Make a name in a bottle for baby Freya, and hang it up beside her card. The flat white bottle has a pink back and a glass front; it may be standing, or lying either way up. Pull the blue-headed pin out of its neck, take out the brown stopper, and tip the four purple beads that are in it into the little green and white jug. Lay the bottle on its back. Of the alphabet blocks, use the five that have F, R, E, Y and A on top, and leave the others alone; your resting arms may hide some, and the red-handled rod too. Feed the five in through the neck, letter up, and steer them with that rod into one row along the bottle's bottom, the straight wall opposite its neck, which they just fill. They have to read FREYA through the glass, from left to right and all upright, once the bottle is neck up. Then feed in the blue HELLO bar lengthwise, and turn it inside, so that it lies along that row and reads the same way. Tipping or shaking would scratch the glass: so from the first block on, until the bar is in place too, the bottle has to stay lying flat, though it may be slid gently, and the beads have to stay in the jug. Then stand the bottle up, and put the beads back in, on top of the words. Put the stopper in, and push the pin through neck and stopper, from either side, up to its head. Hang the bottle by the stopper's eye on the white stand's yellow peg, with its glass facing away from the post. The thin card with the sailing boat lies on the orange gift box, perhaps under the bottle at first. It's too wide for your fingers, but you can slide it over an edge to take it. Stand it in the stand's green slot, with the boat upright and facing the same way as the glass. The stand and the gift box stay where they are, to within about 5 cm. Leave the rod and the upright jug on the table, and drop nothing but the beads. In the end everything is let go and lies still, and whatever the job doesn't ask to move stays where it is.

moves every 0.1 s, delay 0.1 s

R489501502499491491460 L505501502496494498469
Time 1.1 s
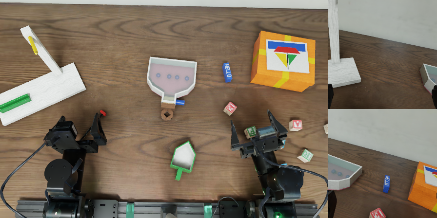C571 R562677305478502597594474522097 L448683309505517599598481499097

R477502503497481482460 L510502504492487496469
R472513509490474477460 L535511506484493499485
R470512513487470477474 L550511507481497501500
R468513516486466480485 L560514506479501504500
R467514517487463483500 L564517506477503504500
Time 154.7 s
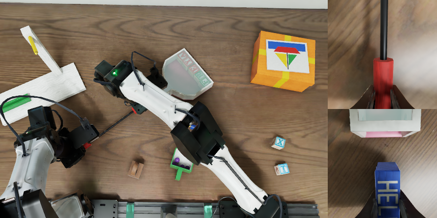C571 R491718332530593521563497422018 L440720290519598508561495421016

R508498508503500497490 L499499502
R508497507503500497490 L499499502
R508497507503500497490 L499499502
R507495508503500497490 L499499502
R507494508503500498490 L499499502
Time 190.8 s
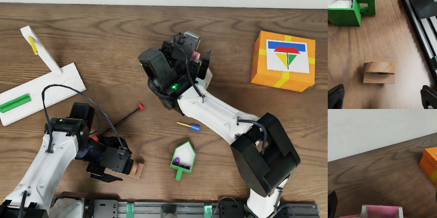C571 R526673356544527585590484459096 L478703274557578476467496406075

R491510463473474473500
R492519461471471469500
R492520461471469469500
R492519460472467469500
R492518460472466469500
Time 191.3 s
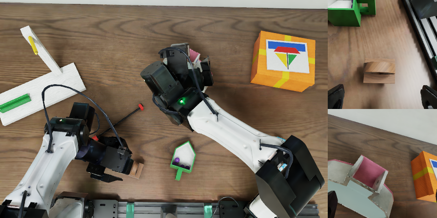C571 R525676342529545584584446500096 L478703274557578476467496406075

R492518460473464469500
R492520460474463470500
R493520459474462471500
R493520458475461472500
R493520457475460473500
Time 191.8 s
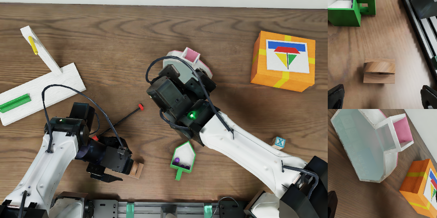C571 R525680328515565575550430551096 L478703274557578476467496406075

R493520457476459474500
R493521457476457475500
R494521456477456476500
R494521455477455477500
R494520454477454479500
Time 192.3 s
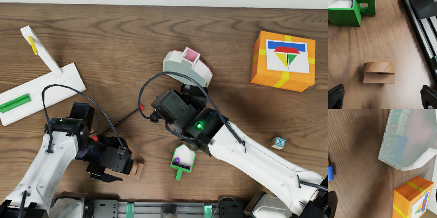C571 R524685314505582557497443582096 L478703274557578477467496406075

R494520454477453481500
R495520453477453482500
R495520452477452484500
R495520452477451485500
R495522451476450487500
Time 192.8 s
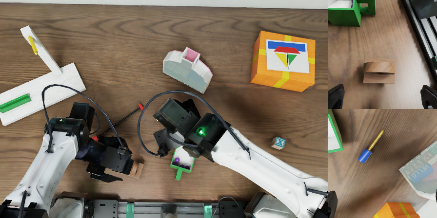C571 R523689301500594534444472578096 L478703274557578477467496406075

R496525450475450487500
R497525453476452489500
R499525455478454490500
R500528463482463492500
R501530470485470493500
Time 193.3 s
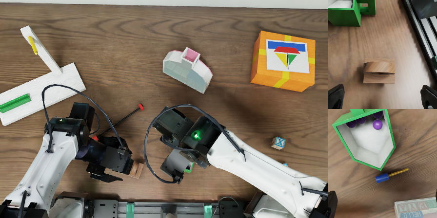C571 R521695288500599511409495542096 L478703274557578477467496406075

R503532478489480494500
R503531484492488496500
R503523487494492497500
R503516488494494497500
R503512488495495497500
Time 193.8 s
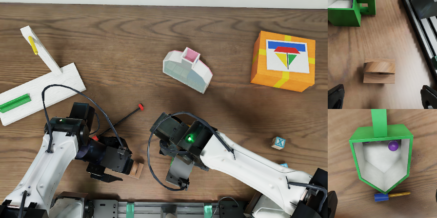C571 R521701286502600506404501530096 L478703274557578477467496406075

R502511489495496498500
R503511489495497498500
R503511489495497498500
R502509491496497498500
R501505494497498499500
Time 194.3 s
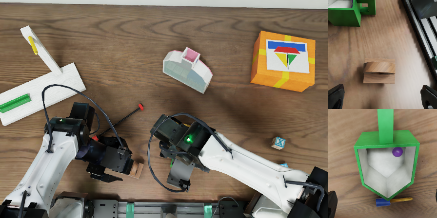C571 R521704284504600503404503527096 L478703274557578477467496406075

R500502497
hold
hold
hold
hold
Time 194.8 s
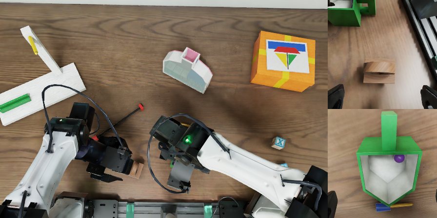C571 R521704283504600501404503526096 L478703274557578477467496406075

R499504501501501500500
R498507502
R497516502501501501500
R498523501
R501527499501500499500
R503528497
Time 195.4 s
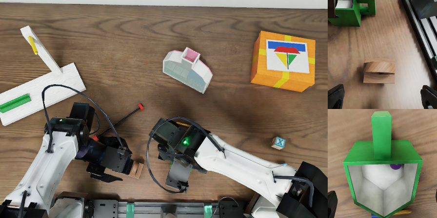C571 R520712283502600502403501526096 L478703274557578477467496406075

R502521498
R503514499500501498500
R502506501
R500502502
R500500503
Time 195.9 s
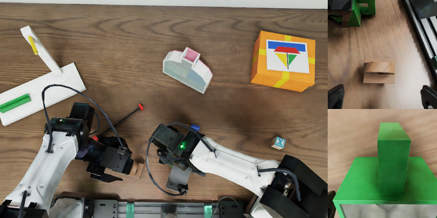C571 R521718282504600501403503525096 L478703274557578477467496406075

R500500503
R500499503
R500499503
R500499503501501500460
R500499503501501500460
R500499502501501500460
R500499502501501500460
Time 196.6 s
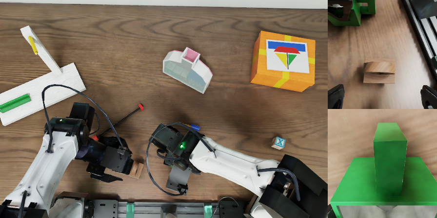C571 R521718282504600501403503525067 L478703274557578477467496406075

R500499502501501500460
R500499501501500500460
R500500501
hold
hold
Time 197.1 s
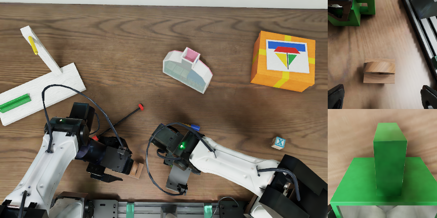C571 R521718282504600502403503526067 L478703274557578477467496406075

hold
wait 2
R499486502500501501490
R499472502500502502490
R496454504500504505490
R489439508502506508490
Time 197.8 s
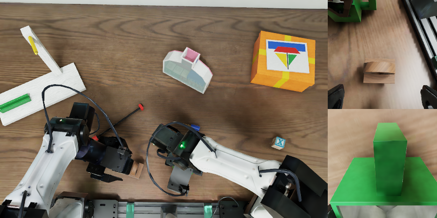C571 R522713281507600500404507526067 L478703274557578477467496406075

R487432518503513512490
R488431523503518514490
R490432527502523516490
R490431528502526517490
R489436531500529518490
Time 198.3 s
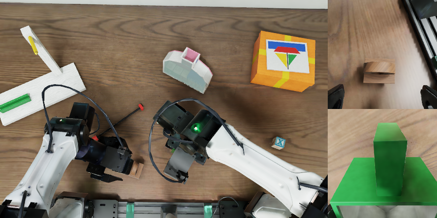C571 R521689291496600505412494547067 L478703274557578477467496406075

R488440534499531518490
R489444536498532519490
R489448537497533520490
R490451538497533521490
R489451539497533522490
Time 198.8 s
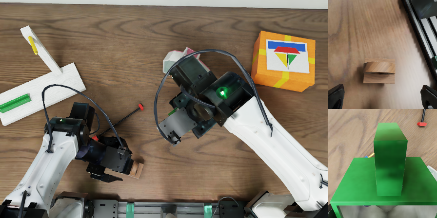C571 R519667308479597514442476577067 L478703274557578477467496406075

R489455541497533523490
R489458542497532525490
R490463542496532525490
R489465542496531526490
R489469543496531527490
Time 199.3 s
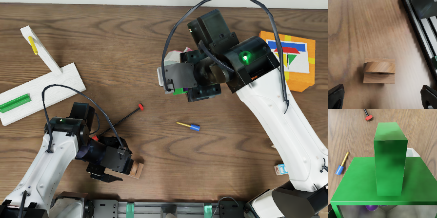C571 R518653326464589528486465593067 L478703274557578477467496406075

R490473543496531527490
R492484542494530527490
R494493542492530527490
R495498542492529528490
R495502543492528528490
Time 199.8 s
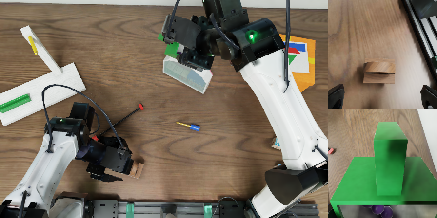C571 R516649347453575546534467588067 L478703274557578477467496406075

R496511542491527529490
R497520542491526529490
R496535538490522526490
R495546533490518523490
R494546522490512517490
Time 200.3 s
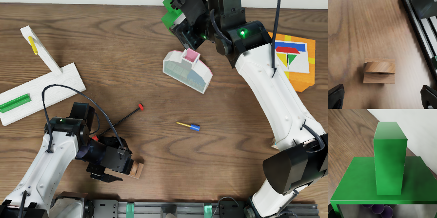C571 R515656366449558563569484571067 L478703274557578477467496406075

R496541513491508513490
R497526505494504509490
R499515501496501506490
R499510499497500504490
R499509500498499503490
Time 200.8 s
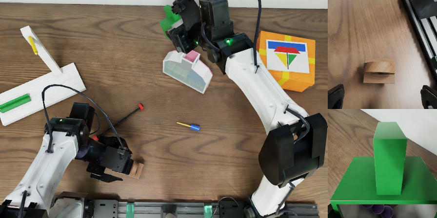C571 R514669369449557564575494566067 L478703274557578477467496406075

R499508500498499503490
R499507500498498503490
R499505500499498503490
R499503500499498503490
R499502499498498502490
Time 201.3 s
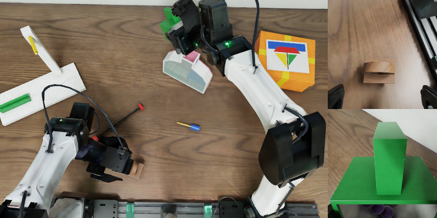C571 R514671369449557564575494566067 L478703274557578477467496406075

R499501499498499502490
R499500500499499503490
R498489499503498505490 L502502501500498500500
R498478498507498508490 L505505503499496500500
R500477495510498510490 L510511500499497501500
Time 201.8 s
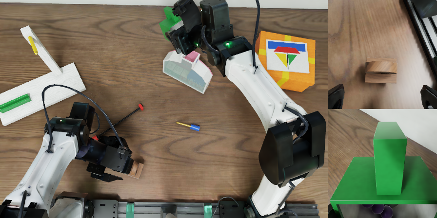C571 R513670370446554565575496566067 L478704275557579478467498406075

R502476492513498512490 L515515496
R505473489515499512490 L516517492497500500500
R506472487515499513490 L516518490496501500500
R507475486513499512490 L513514491496501500500
R507479486512499511490 L509509491496501500500
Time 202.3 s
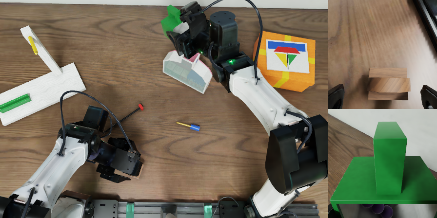C571 R515668369439532572575495566067 L484712274556580478464500407075

R506480487511499510490 L505504494497499500500
R505481488511500509490 L503502496
R504488490508500508490 L502501497
R504495493506500507490 L502500498
R504494494506500506490 L502500498
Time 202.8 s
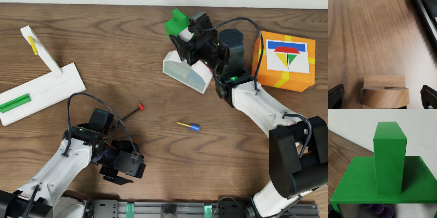C571 R516668367436516575575495566067 L484712274556580477465498406075

R504493494506500506490 L502500498
R504495495504500505490 L501500498499500499460
R503497495504500505490 L501500498499500499460
R503497496504500505490 L501499499499500499460
R503499497503500504490 L501499499499500499460
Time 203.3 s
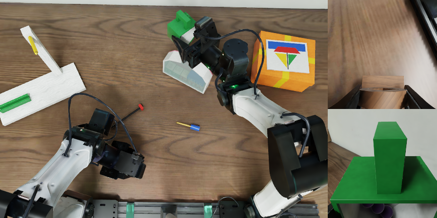C571 R517665365435504576575494566067 L485713273556580477465498406040

R503502498502501504490 L501499500499500499460
R503502498503501504490 L501499500500500499460
R503501498503501504490
R503502498502501504490
R504501498503501504490
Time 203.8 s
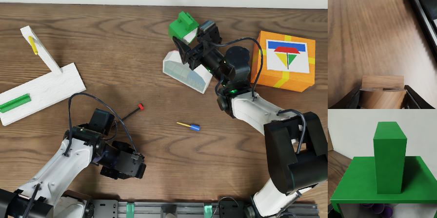C571 R518665364435496576576494565067 L485713273556579476465497406040

R504501498503501504490
R504501498503501505490
R504501498503501505490
R504502498503501505490
R504503497503501505490
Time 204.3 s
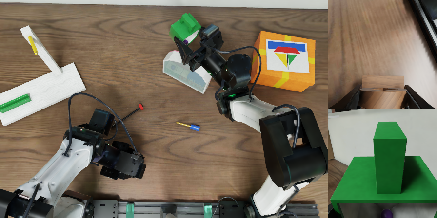C571 R519664363435486575576494565067 L485713273556579476465497406040

R504504498503501504490
R504505498502501504490
R503505499
R503504500500501502490
R502502501
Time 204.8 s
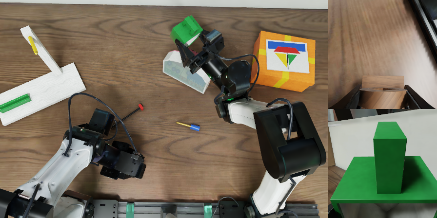C571 R519665362436480574576494565067 L485713273556579476465497406040

R502501501
R502501501
R502500500
R502500500
R502501501
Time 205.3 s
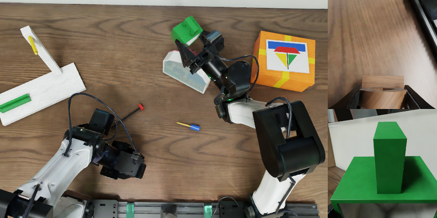C571 R519665362436479574576495565067 L485712273556579477465497406040

hold
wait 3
R498495504499502496490
R495490507497504491490
R493486508492504486490
R492479507489503482490
